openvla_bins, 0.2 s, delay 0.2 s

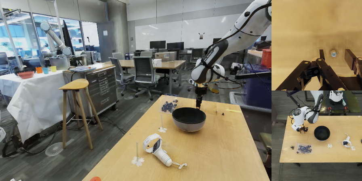R 439 126 927, 5 94 33, -48 31 -82, 40. Camera 469, -5 -94 -33

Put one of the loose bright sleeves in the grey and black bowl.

128 131 129 128 128 128 122
